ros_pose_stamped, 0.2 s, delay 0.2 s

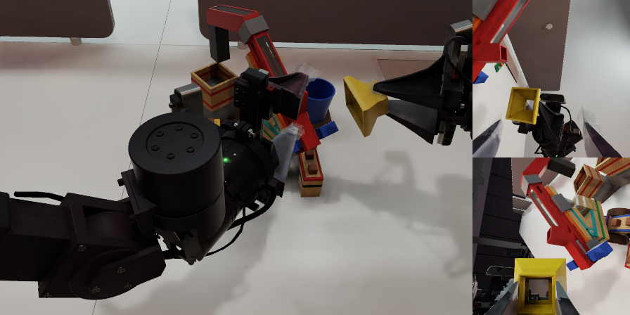R 309 -148 226, 37 90 -21, 19 -30 -94, 31. L 250 -28 256, 82 -57 -1, 0 -1 100, 71. Camera -74 40 533, 68 -2 -74, 0 -100 2
right_pose: {position: {x: 0.3092, y: -0.1480, z: 0.2260}, orientation: {x: -0.777, y: 0.037, z: -0.211, w: 0.592}}
right_gripper: {position: 0.0308}
left_pose: {position: {x: 0.2503, y: -0.0283, z: 0.2558}, orientation: {x: 0.630, y: 0.327, z: 0.328, w: 0.624}}
left_gripper: {position: 0.0712}

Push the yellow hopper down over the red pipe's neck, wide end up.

right_pose: {position: {x: 0.3097, y: -0.1215, z: 0.2472}, orientation: {x: -0.718, y: 0.133, z: -0.197, w: 0.654}}
right_gripper: {position: 0.0000}
left_pose: {position: {x: 0.2502, y: -0.0282, z: 0.2558}, orientation: {x: 0.630, y: 0.328, z: 0.327, w: 0.624}}
left_gripper: {position: 0.0724}
